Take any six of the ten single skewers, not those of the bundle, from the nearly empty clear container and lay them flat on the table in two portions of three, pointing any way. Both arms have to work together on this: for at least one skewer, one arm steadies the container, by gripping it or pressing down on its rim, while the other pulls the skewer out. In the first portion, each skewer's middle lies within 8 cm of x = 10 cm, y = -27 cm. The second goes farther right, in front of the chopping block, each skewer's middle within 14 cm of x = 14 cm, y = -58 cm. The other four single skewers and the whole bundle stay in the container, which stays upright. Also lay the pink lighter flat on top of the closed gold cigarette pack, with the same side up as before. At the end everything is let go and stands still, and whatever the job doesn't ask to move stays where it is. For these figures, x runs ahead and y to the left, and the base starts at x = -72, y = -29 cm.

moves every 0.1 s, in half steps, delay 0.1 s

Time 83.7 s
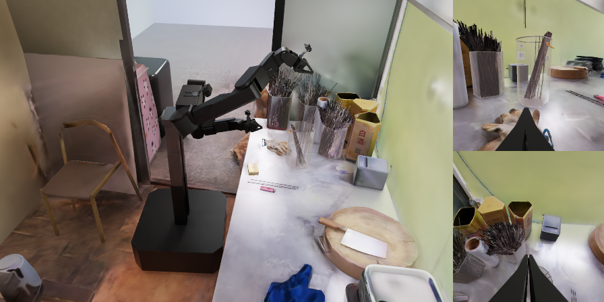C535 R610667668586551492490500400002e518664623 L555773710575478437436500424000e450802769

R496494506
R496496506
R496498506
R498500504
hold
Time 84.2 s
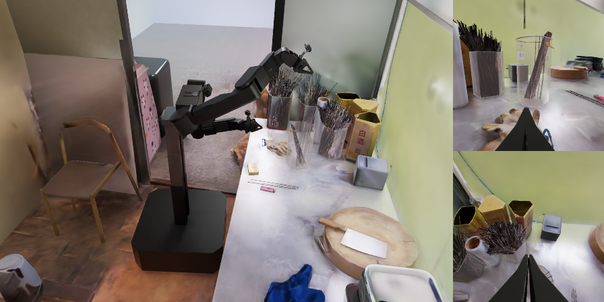C535 R610668669585551492491500400002e518664623 L555773710575478437436500424000e450802769

hold
R493500476498500504499
R487502455497500510499
R484502427495500512499
R484496403497504510499
R484500399495504512499
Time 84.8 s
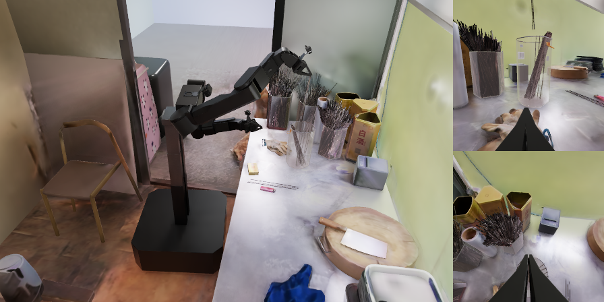C535 R607669663581558493493498400002e517663618 L555773710575478437436500424000e450802769

R488502435494502508499
R487514445494502508499
R483532441495500512499
R481540423495500514499
R485548415495504514499e475500441
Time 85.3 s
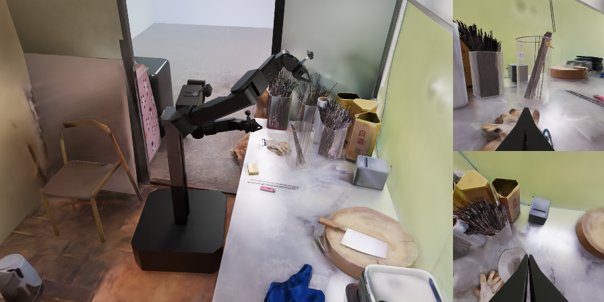C535 R603672649574566491494494400002e513663607 L555773710575478437436500424000e450802769

R486556427493504514499e475500451
R484556435489502515499
R487534455494500508499
R489540447497502510499
R487552443495500514499e480502465
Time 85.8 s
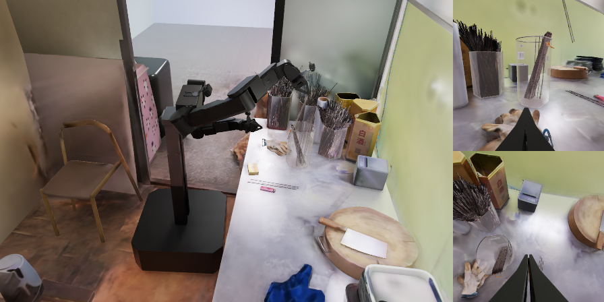C535 R600682636567573488494489401002e509664597 L555773710575478437436500424000e450802769

R484562433493502516499e478502461
R490542438492504508499
R487532447494502508499
R485544445495500512499
R482560435495502514499e480504467
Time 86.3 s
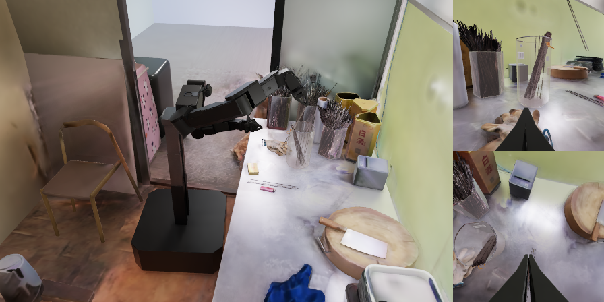C535 R597693626558580486496485401002e507665591 L555773710575478437436500424000e450802769

R489544443497504510499e479496477
R487546443493502512499
R485538447495500510499
R480552431495502514499
R485546443495504512499
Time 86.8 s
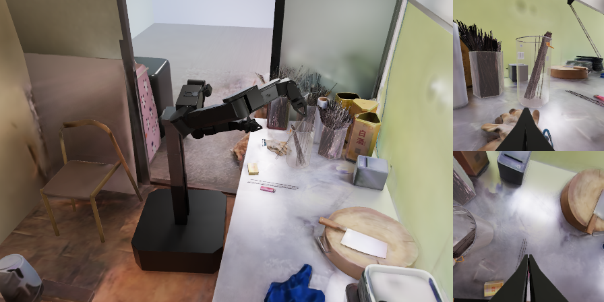C535 R595704616550585484499482402002e504666586 L555773710575478437436500424000e450802769

R487548449497504510499e489506483
R487558451495500514499e493510484
R482570437493502518499
R489546447497504510499
R489556449495504512499
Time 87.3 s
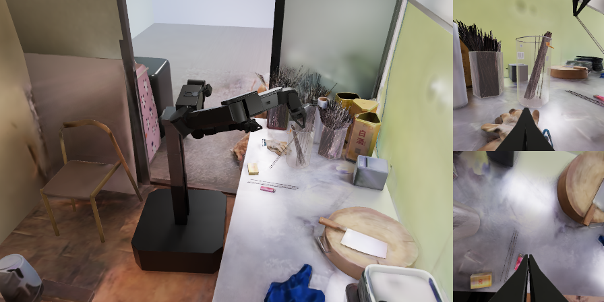C535 R592714606541589481501479402002e502668582 L555773710574478437435500424000e450802769

R489564447493502514499
R486574437493504516499
R489558445495504512499
R489554447495504510499
R491556444495504512499
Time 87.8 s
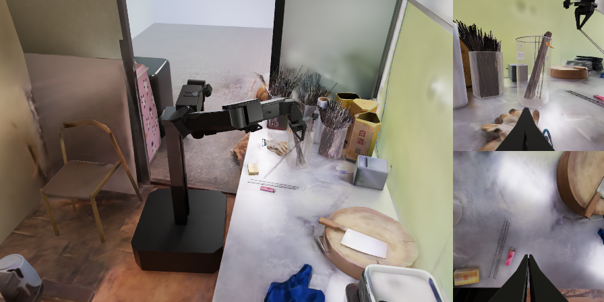C535 R590726598531592478504476403002e503673579 L555773710574478437435500424000e450802769

R486574435495504516499
R488558441495506512499e503538476
R489552443495506512499e502538474
R489556449499502512499
R488566441495504514499
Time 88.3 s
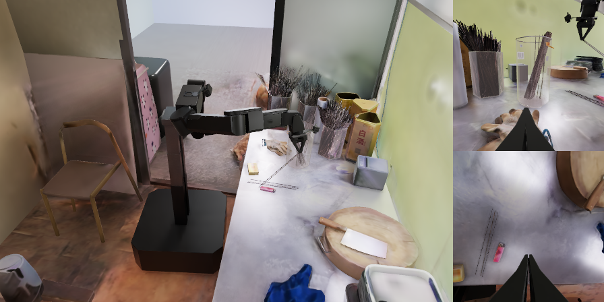C535 R588739589520595475507473404002e505679576 L555773710574478437435500424000e450802769

R489550447495506510499
R489552445495506510499
R487558443495502512499
R482572431493504516499
R482556441493506512499e503540482
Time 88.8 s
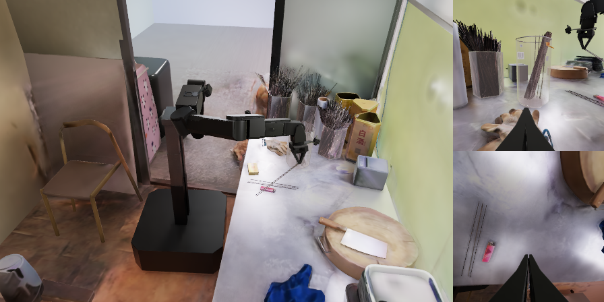C535 R587751582511595473511471405002e507685575 L555773710574478437435500424000e450802769

R487550443493506510499e503542482
R487558449499504512499
R484566439495504514499
R485548447495506510499
R487548447493504512499
